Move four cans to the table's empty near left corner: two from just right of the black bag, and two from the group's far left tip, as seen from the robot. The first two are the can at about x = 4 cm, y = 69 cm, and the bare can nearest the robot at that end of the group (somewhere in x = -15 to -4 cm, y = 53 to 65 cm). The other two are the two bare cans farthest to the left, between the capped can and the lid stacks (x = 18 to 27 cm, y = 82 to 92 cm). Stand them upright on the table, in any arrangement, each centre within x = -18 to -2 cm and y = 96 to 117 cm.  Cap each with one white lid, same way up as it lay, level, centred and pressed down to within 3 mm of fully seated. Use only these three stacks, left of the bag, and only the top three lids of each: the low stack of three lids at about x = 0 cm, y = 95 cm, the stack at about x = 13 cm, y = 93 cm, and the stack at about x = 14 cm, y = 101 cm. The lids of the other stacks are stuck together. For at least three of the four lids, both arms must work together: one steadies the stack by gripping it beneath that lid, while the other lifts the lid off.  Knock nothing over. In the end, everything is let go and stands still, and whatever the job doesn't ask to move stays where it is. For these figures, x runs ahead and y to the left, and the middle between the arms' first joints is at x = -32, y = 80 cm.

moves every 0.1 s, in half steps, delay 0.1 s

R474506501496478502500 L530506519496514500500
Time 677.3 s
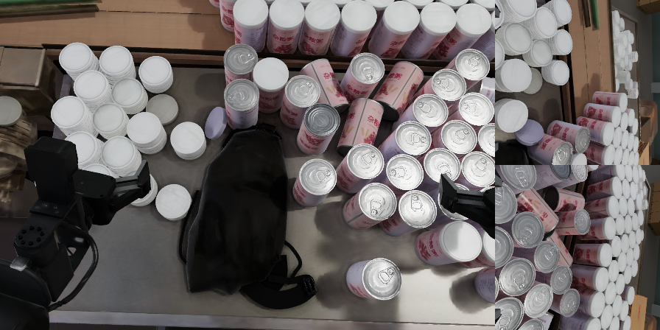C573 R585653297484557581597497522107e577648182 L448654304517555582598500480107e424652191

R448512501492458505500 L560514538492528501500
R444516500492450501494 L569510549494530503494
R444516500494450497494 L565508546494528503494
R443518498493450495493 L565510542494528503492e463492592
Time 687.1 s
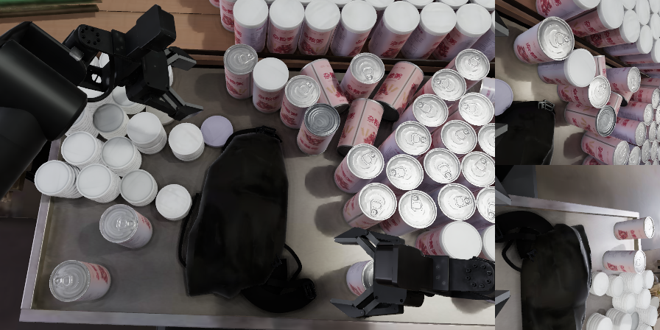C573 R533664256430571509513501599083e629574212 L480664338570570511516500401083e402626257

R655496482502502502500e417700175 L555500585
R647496481e410714186 L543500568
R609494485502504504500e411726216 L522502536
R569494491505504506500e412732252 L507500511
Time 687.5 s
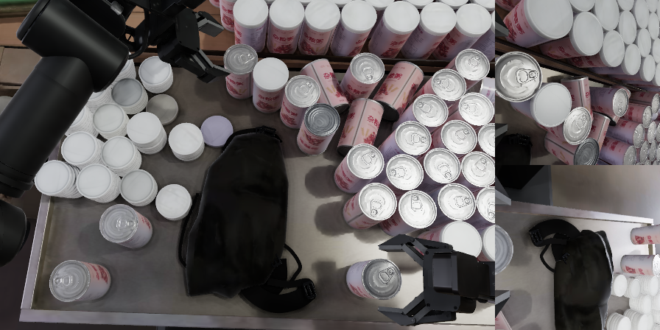C573 R551665254432573507511501599083e628569198 L491664353571570509514500401083e417622270

R536494496505504510500e416728287
R510494503505504512500e422716327
R487494511505502514500e431698370
R464492518506500518500e443668415
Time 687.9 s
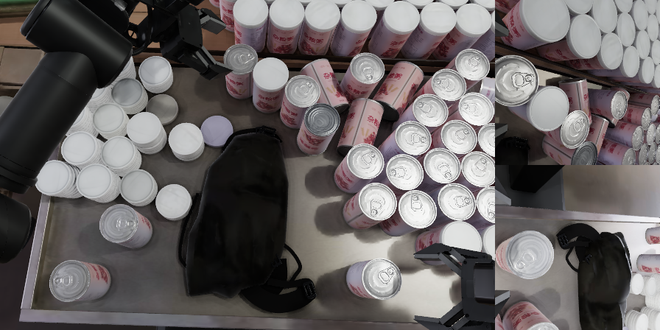C573 R562665250435576507513502599083e624579178 L491664354570570509514500401083e419622271

R456490523508498517500e460624460
R468490523507500511500e481564490
R491496513
hold
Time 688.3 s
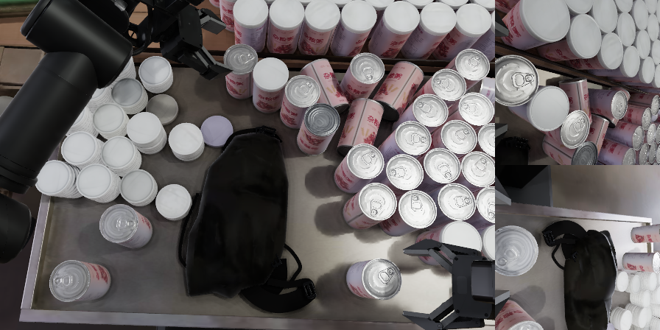C573 R557664253430571509513500599083e618597169 L491664354570570509514500401083e419622271

hold
hold
R488528505 L518526502
R475554509 L535554505
R470560503 L540564498
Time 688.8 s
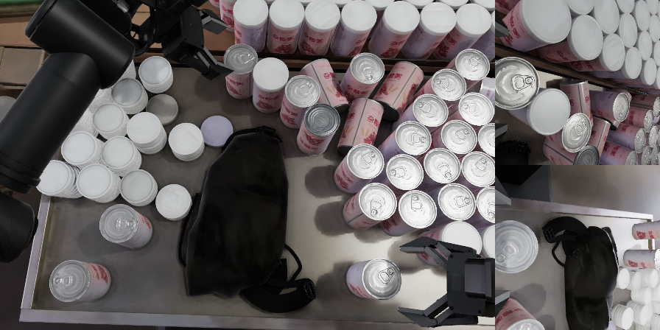C573 R556668254430571510514499599083e619598171 L493667355570570510514500401083e421622271

R474554499 L528558499
R484536498e518494540 L516538500
R492520499e515490529 L510522499
R498508498500498500460 L506506501500502500460
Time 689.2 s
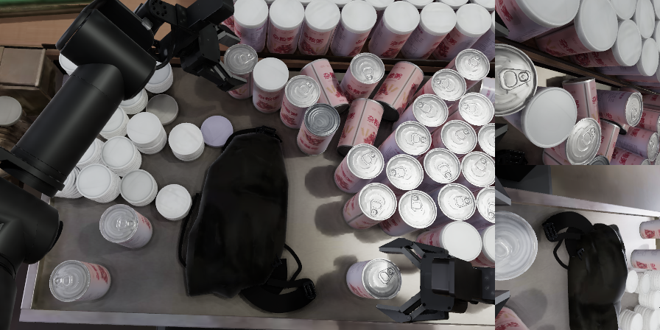C573 R551677255430570510514500599083e622598179 L497677354570571509514500401083e427624271

R500504498500498500460 L504502500500502500460
R500500500500500500460 L504498500500500500460
R500500500500500498467 L504498500500500500467
R500500500500500498466 L502498500500500500467
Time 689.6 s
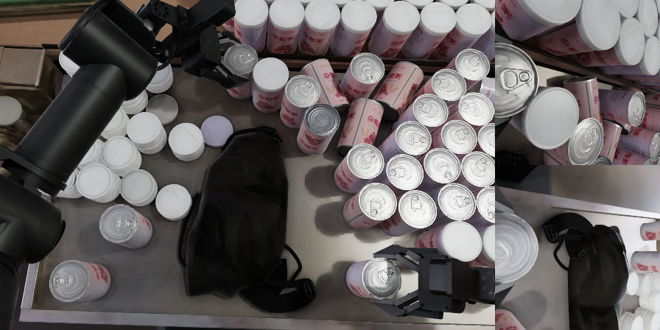C573 R551677254430570509513500599064e623598180 L498678354570571509513499401064e427624271

R500502500500500500466 L502498502500500500467
R500472500 L502468502
R500444500 L502436500
R490408503 L498396496
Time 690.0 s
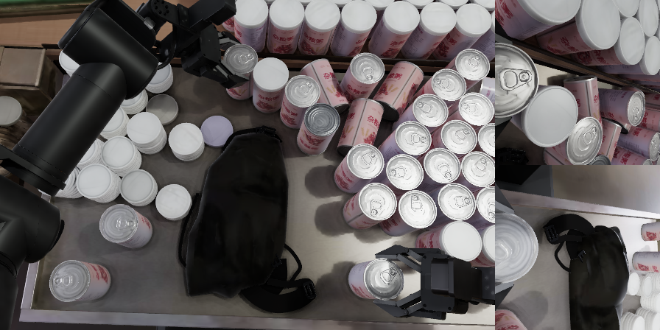C573 R552674254430571509513501599064e622597179 L498675354569572508513498401064e426624271

R486390501 L489374493
R440414502504502500490e507480505 L454406460504494498490
R398446504504504500490e530480561 L422446427504490498490
R370474491500500500490 L400488406500490500490
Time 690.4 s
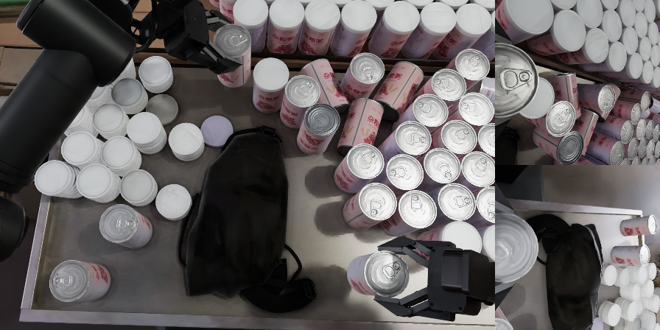C573 R544658255431571512517500599064e622594178 L492656348570571511516499401064e415621268

R366490491500500500490 L404496403502490500490
R366496489500498500490 L404498405502488500490
R374498489502498498490 L402500403500490500490
R373504493500502496490e413408796 L400498404500490500490
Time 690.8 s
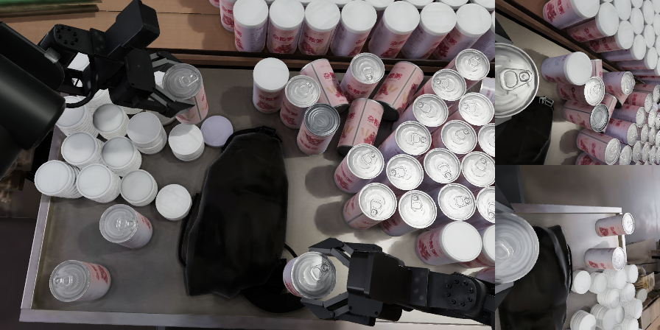C573 R518655255430569515521500598064e626585214 L472656329569571516523499403064e393623249

R360508486498500496490e373478754 L400498406502488500490
R353500479498498502490 L402498405502488500490
R362496484 L402502407500490500490
R416496488 L440504442500494502490
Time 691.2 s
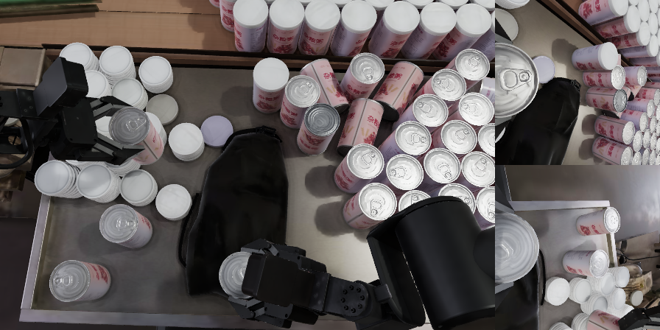C573 R492656255432571518525500597064e606577260 L452655310568570522531500405064e377616225

R415496493500500502490e417538555 L444506445498494502490
R445498497e445532534 L459498456
R415492491500500504490 L433502438500492502490
R393502497500504502490 L415500418502490500490
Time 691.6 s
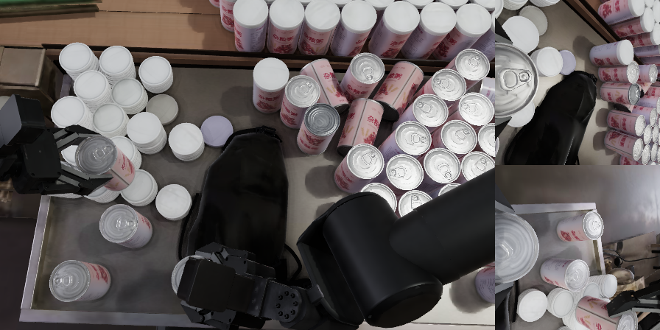C573 R478656255433571519527499596064e587584273 L441656299567571524534500406064e372610208

R363500494500504504490 L400504404498486500490
R389536493e393582515 L411536417498486500490
R409568493500502502490e423604494 L424566429500488500490
R455590493 L457588456498494500490
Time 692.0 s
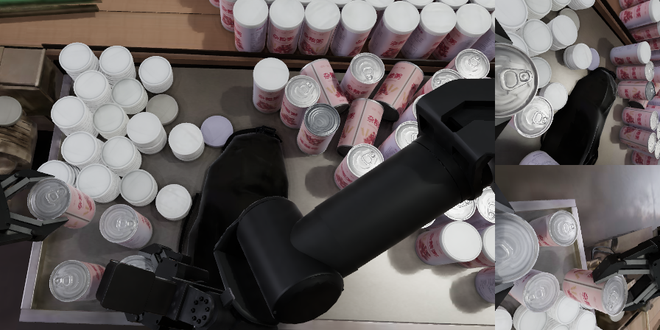C573 R454664255433571522530498595064e566596278 L422663281564570530542500409064e380614183

R483584490 L484592485
R501566494e510562477 L502572498
R501546494e514556476 L502552500e507518507
R498520496 L502522502e506514503
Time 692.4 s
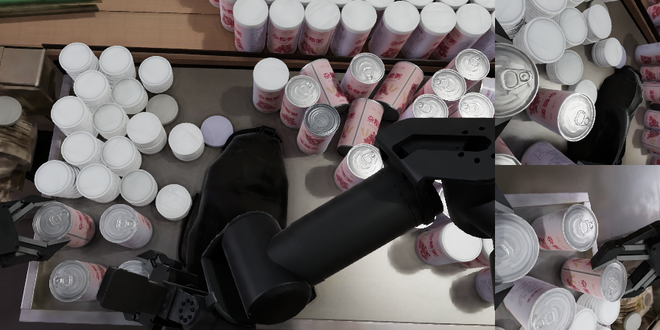C573 R452677254433571522530499595064e562608276 L420677278564571530543500410064e382615179

R498504498 L504504502
hold
hold
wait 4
R502502498498500500515 L500500500500500500516
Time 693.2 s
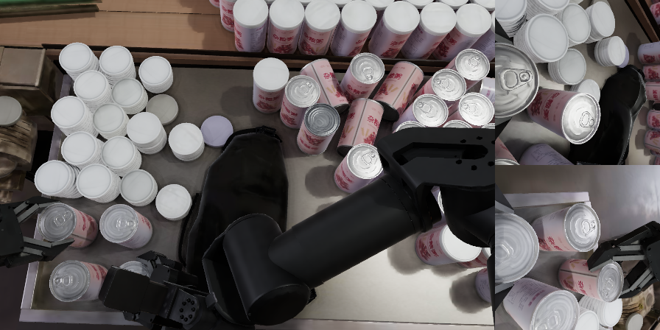C573 R451678254433571522530499595064e563611274 L421679279564571530543500410064e383617179

R502502500498500500515 L500500500500500500516
R502502500500500500514 L500500500500500500514
R498498502500500500505
hold
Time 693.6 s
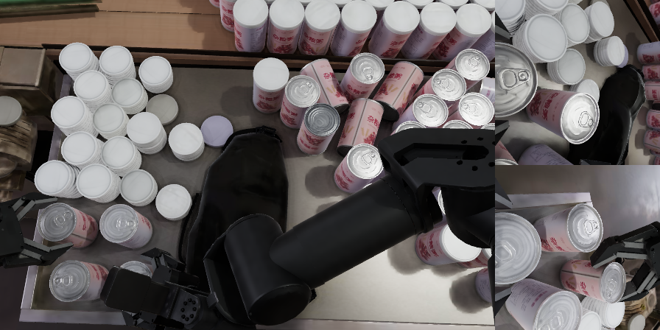C573 R452679254433571521530500595078e564611274 L421679279564571530543500409078e383616179

hold
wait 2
R516466494 L490466497493492513500
R531434489 L479432492487484525500
R540418518502498504500 L493422511485478532500
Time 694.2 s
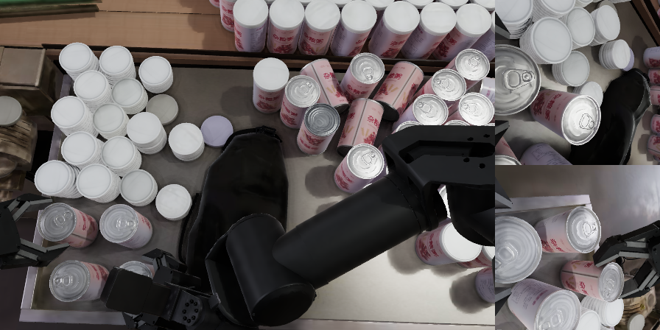C573 R454674253433571521530501595078e566609274 L419675278558576529547498412078e382615180

R543418544503496506500e578456496 L507436527483472534500
R530450593505498510500e579470488 L529460551483470530500
R512482621505496514500 L543482570483466526500
R510504640505498510500 L548488578480464524500
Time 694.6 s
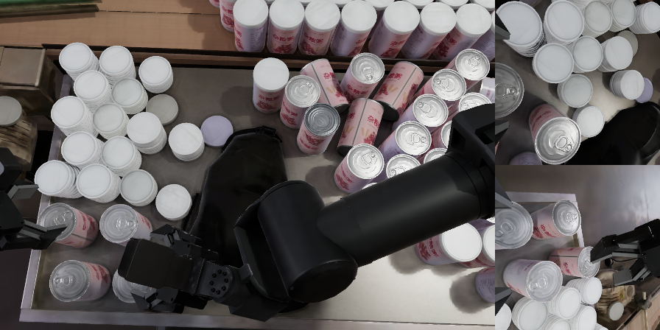C573 R460662264428567519526501597078e578602274 L420666283534590528566498425078e376614195

R509502588 L536490557488478517500e477454667
R507500588503500506500e519510490 L527490564479466526500e494442696
R499508605503494510500e513520489 L530492579471456531500e514434716
R504520640503500510500 L536494595461446534500e540436731
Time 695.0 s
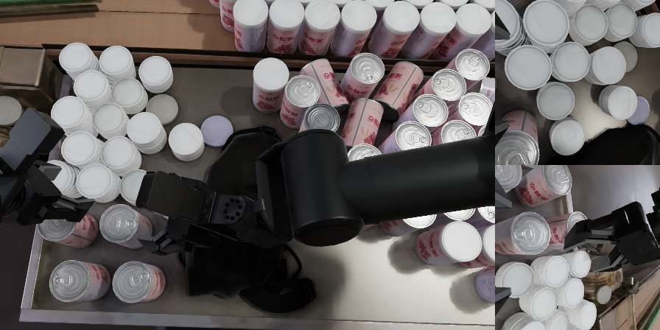C573 R460662284423562517522500598078e582600273 L429669292527593526575496434078e375615218

R495538627501500508500 L534500615456436539500e564440739
R488550622 L526508636448428543500e589442740
R483564606 L512518637448430545500e601442721
R480570599e434554499 L495524633450436545500e606442696
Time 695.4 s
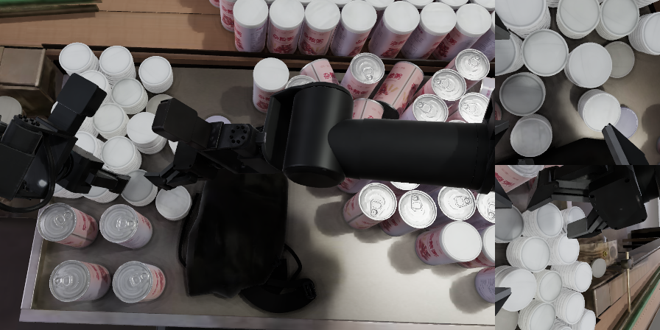C573 R458669309420558517521500598078e577604273 L440673302521596516587489451078e381614241

R482564576e439554494 L478514601464452542500e579440643
R484552560 L470502563481474530500e545446582
R491526533 L481494526497494512500
R499510510 L494500503
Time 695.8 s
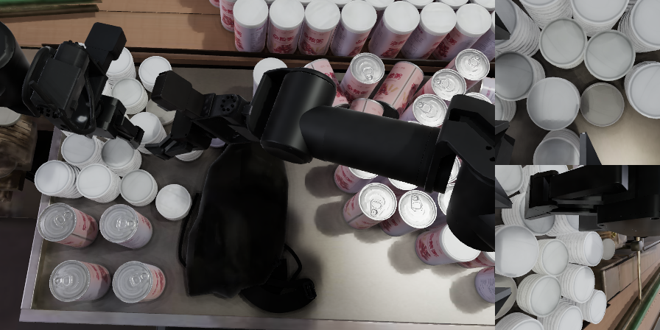C573 R455680324421559517521500598078e566612273 L439676317501600500597499475078e393607262

hold
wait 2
R484528500 L514508523
R470554501 L533516545
R474560497 L549528543
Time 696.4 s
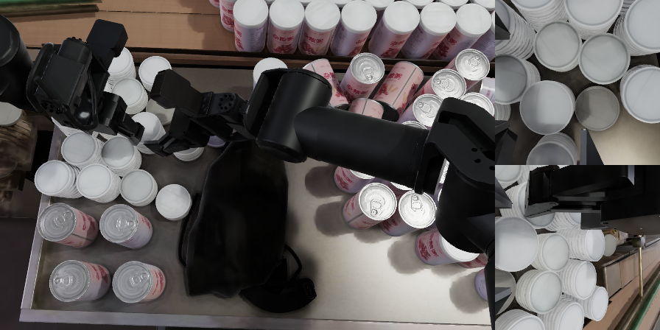C573 R453684325421558518522499598078e563614273 L441677320500600500597500475078e395607265

R486548499 L544538534
R496526502 L532540517e534504523
R498512498e495516490 L524538504e521502512
Re501514492 L508528501
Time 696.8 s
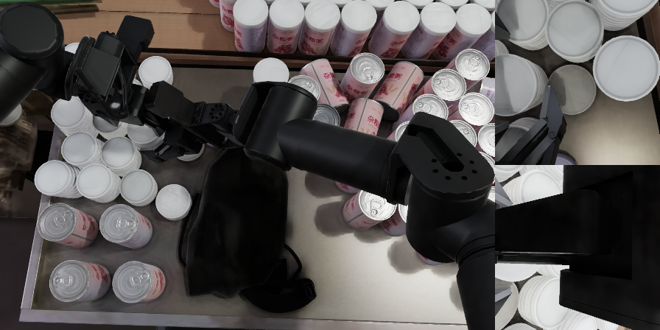C573 R450691325421558518522500598078e556618271 L448684325501600500597500475078e404609270

L506522499
R502500500500500502480 L502514498
R502498500500500500480 L504506498
R504500500500500500486 L504500500500500498460
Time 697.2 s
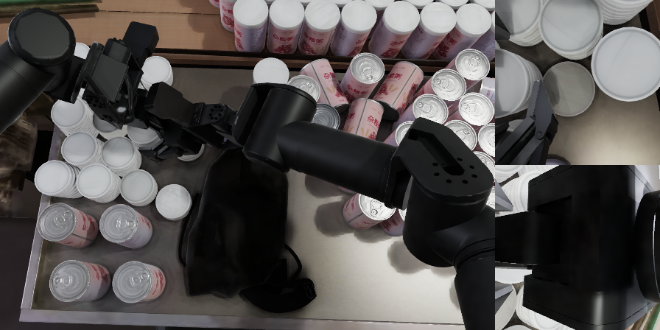C573 R450691325420558518522500598064e556620270 L449688326500600500597500475078e406609271

R502500500500500500495 L504496500500500498460
R502500502500500500495 L502496500500500500462
R502500502500500500495 L498496500500500500468
R502502502500500500505 L500486500500500500468
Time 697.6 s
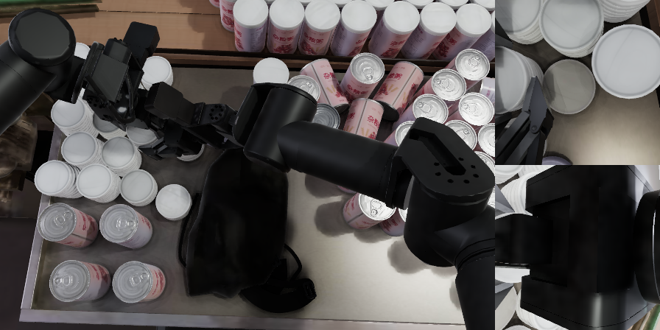C573 R450691325420558517521500598064e556620270 L449688325500600500597500475063e405609271

L500476500500500500468e490478505
R504506502 L482452498e476468498
R506508501 L463432496
L455430456502506500490
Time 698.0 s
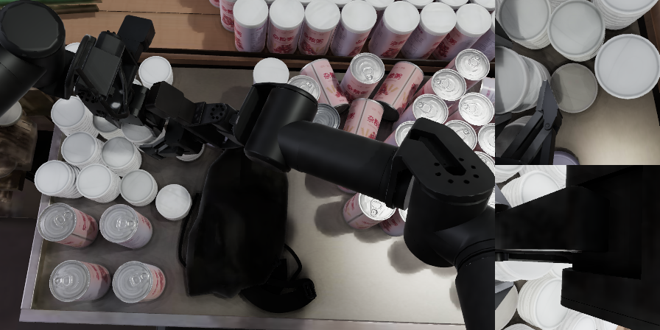C573 R450691325420558518521500598064e556620270 L447681325501600499597499475063e402605270

L465428417502512500490
L471442388500516500490
L472452378500516500490
L473474370500516500490e425464417
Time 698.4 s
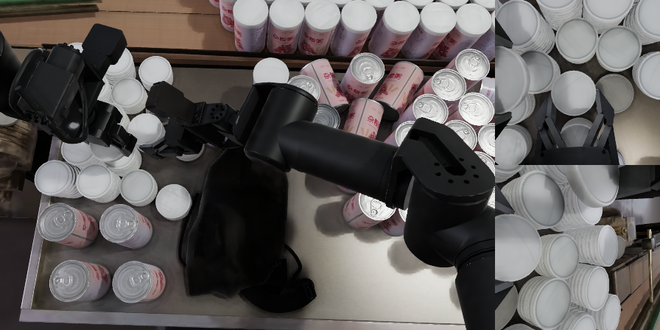C573 R450691325420558518521500598064e556620270 L439666305500600500594500466063e385598256

L472490366500516500490e435466412
L470498362498516500490
Re501510494 L472502362498514500490
Re501510494 L473502370500514500490
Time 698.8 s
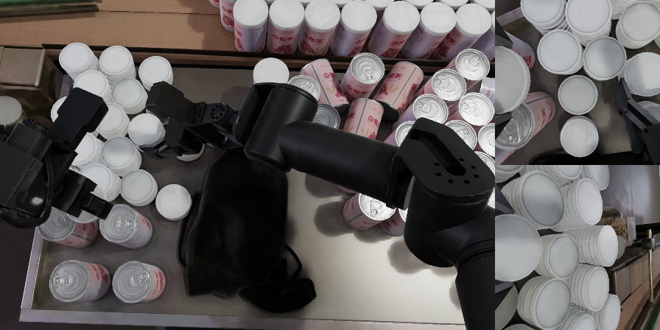C573 R450691325420558517521500598064e556620270 L433665281500600500591500458063e373592240

L475500374500514500490
L479498396500510500490
L483500413498508500490
L491500453
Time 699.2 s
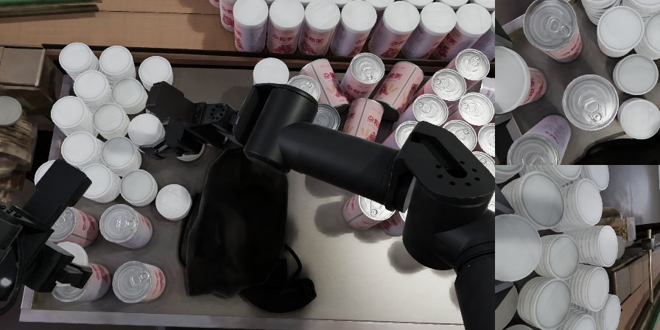C573 R450691325420558517521500598064e556621269 L428666259500600501587500450063e367585223

L498500482
hold
hold
hold
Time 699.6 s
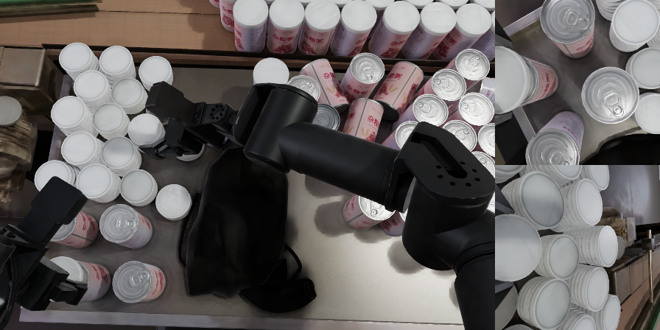C573 R450691325420558517521500598064e556621269 L428666255500600500586500449063e367583219

hold
L500518498
L500538498
L502540498
L502532496
L500524498
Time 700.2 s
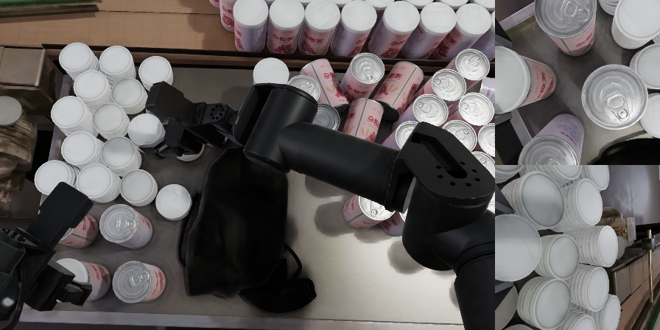C573 R450691325420558517521500598064e556621269 L428672255500600500586500449063e367585220

L500520500
L502512500
L502506500
hold
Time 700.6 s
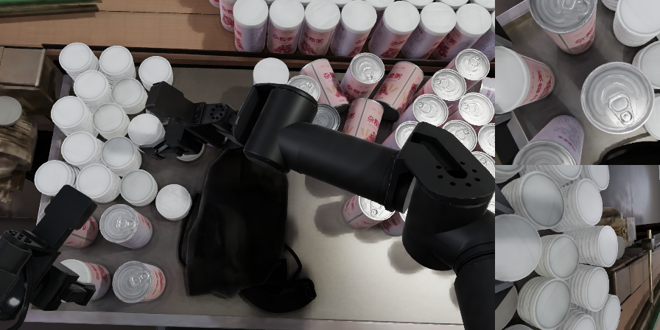C573 R450691325420558517521500598064e556621269 L428674255500600500586500449063e367586221

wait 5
R500500500500500500514 L500504500500500500515
R500500500500500500513 L500502500500500500515
R500498500500500500510 L500502500500500500513
hold
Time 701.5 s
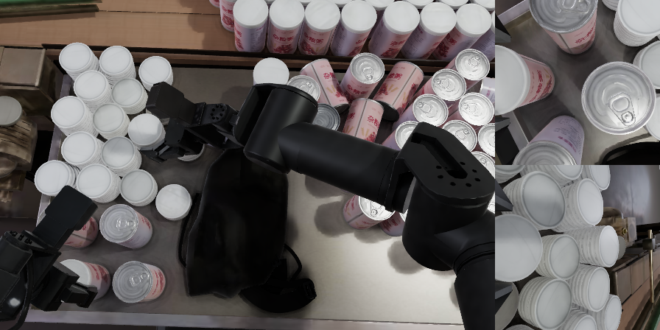C573 R450691325420558517521500598075e556621269 L427675254500600500586500449075e367586221

hold
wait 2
R498506502 L501470506
R498516502 L503438510500498500500
R498514496 L506448560504492500500
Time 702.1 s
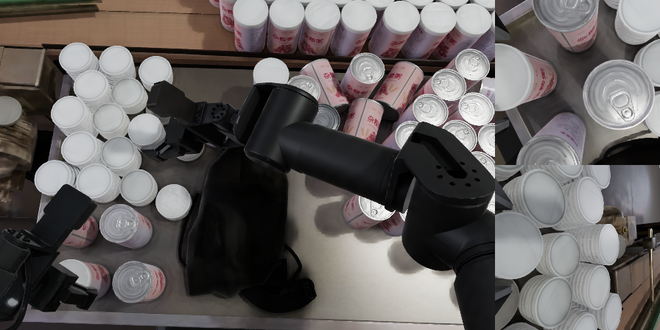C573 R450692326420558518522500598076e556621269 L428671254500600498586499449077e367586222

R497508492 L514472599504488500500
R496502496 L518490623502486500500
R498502498 L520494623502486500500
R498500496 L518498623502486500500
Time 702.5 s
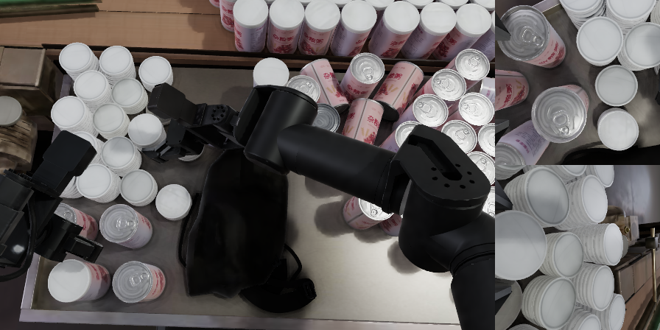C573 R450693326421558518522500598076e555622269 L431666273500600499590499457077e370590233

R498500496 L520498621502486500500
L520508621502484500500
L520516619500486500500
L515534605500488502500
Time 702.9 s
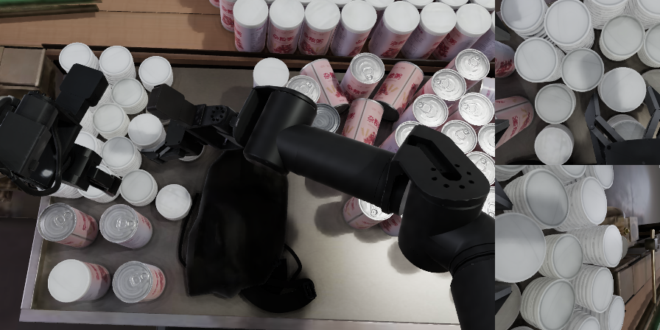C573 R450693325420558517521500598076e555622269 L435668297501600500594499467077e379596250

L513544593502488502500
L511544569500490500500
L510538555498492500500
L505520532
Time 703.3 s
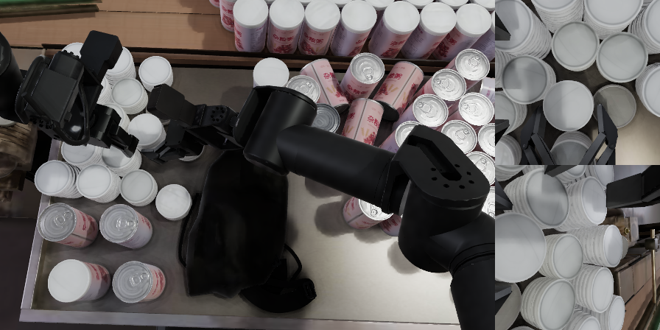C573 R450693325420558517521500598076e555622269 L438676314500600500597500474077e389601261

L503504510
hold
hold
L518508522
R502502500 L539516546
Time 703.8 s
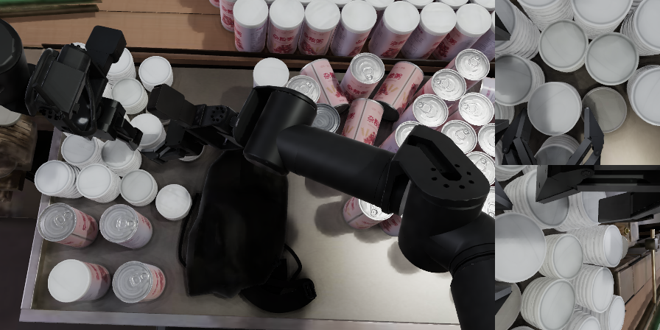C573 R450693325420558517521500598076e555622269 L439678317500600500597500475077e393602264

R502500500500500500483 L549528547
R500498500500500500483 L544536536
R500498500500500500487 L530540517
R502498502500502500495 L521538504
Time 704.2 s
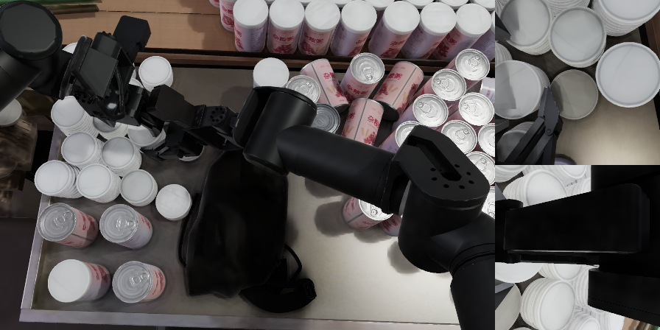C573 R450693325420558517521500598064e555622269 L448685325500600500597500475077e403605271

R502498502500502500495 L508530499
R502500502500500500495 L504522498
R502500502500500500505 L500512500
L500506500
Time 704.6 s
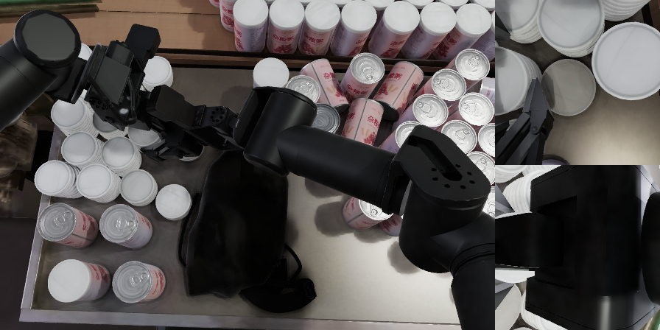C573 R450693325420558517521500598064e555622269 L449689325500600500597500475077e406607272

L502500500500500500460
L502496500500500500460
L500496500500500500464
L498496502502500500468
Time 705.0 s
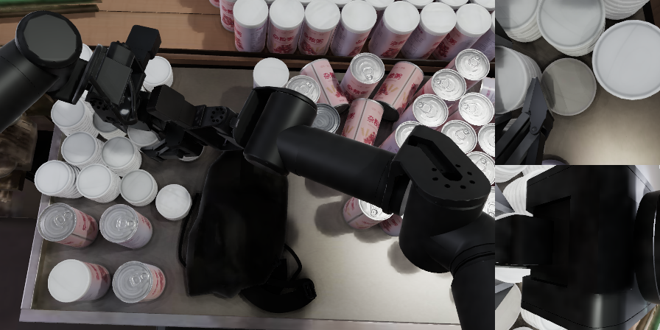C573 R450693325420558517522500598064e556622269 L449690325500600499597500475063e406608272

L500484502502500500468
L500474502500500500468
R502502502 L486454501
R506508501 L470440499
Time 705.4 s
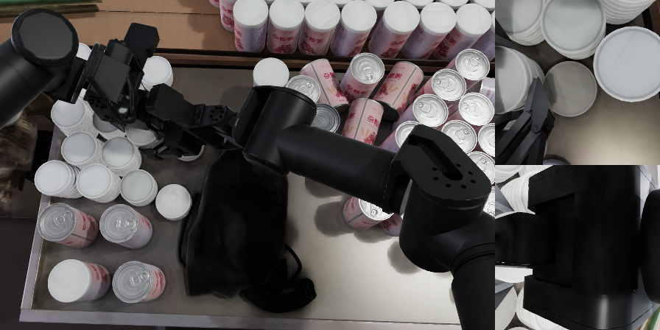C573 R450692325420557518521500598064e556622269 L449687325500600499597500475063e404606271

L465434471502506500490
L480428440502510500490
L495432412502514500490
L500440400502516500490
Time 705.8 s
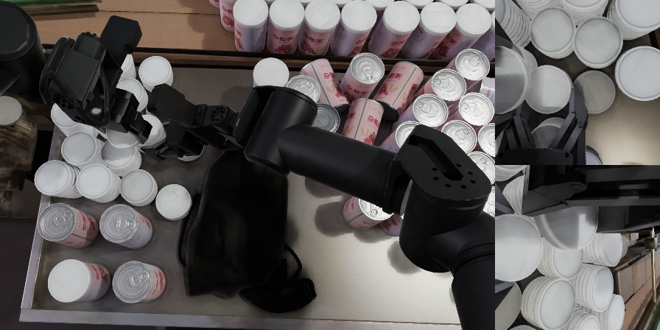C573 R450693325420558518522500598064e556622269 L444673317500600500596500471063e394601266

Re501510494 L503458389500522500490
Re501510494 L502472385500524500490e449470449
L503488387500524500490e457476452
L501496393500524500490
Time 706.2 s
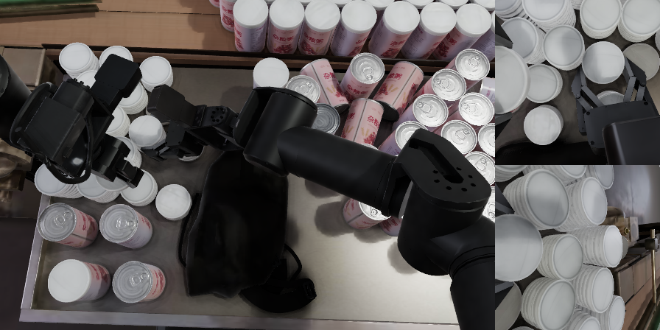C573 R450693325420558518522500598064e556623268 L445666295500600500590500457063e383596256

L503500411500518500490
L502502425500514500490
L500502460500508500490
L499502486
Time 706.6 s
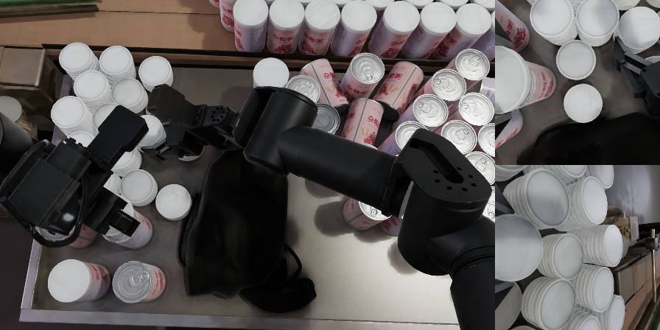C573 R450693325420558518522500598064e556623268 L445665278500600500585500447063e378595249

hold
hold
L498518500
L498536498
L502538496
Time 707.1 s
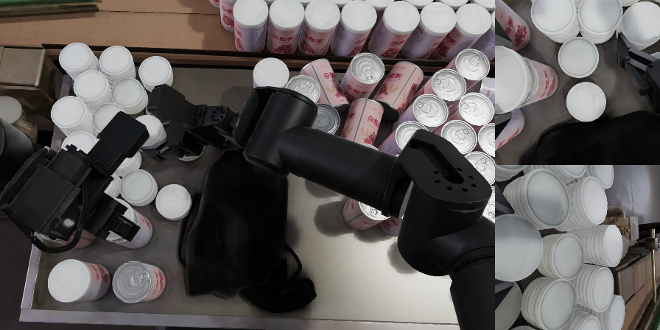C573 R450693325420558518522500598064e556623268 L445668278501600500584500446063e377595248

L502534496
L502526498
L500520500
L500510500
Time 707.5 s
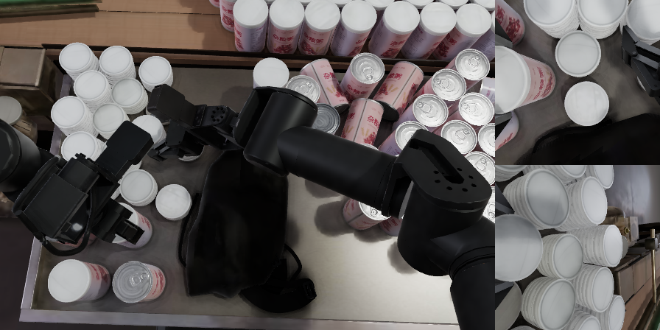C573 R450693325420558518522500598064e556623268 L445674277501600500584500446063e378598248

hold
hold
hold
R500500500500500500514 L500502500500500500515
R500500500500500500514 L500502500500500500515
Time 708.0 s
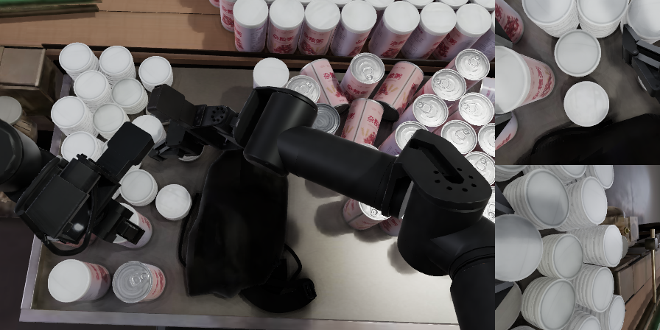C573 R450693325420558518522500598065e556623268 L445675277501600500584499446064e378598248

R500500500500500500511 L500502500500500500513
hold
hold
hold
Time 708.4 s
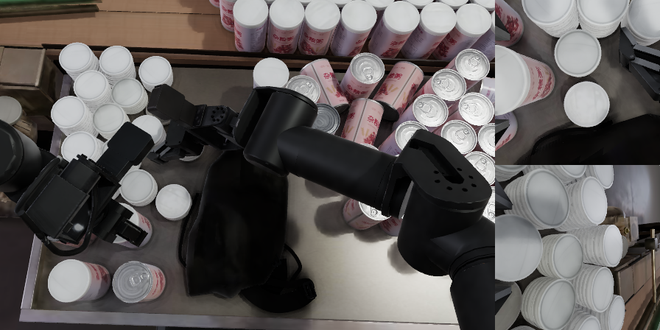C573 R450693325420558518522500598077e557623268 L445675277501600500584499446077e378598248

hold
R520470496 L501468506500502500500
R541442492500496500500 L501436512500504500500
R580450496502484500500 L501446566502520500500
R604478491502474500500 L501472608504534500500
R604502493502478498500 L503500630504536502500
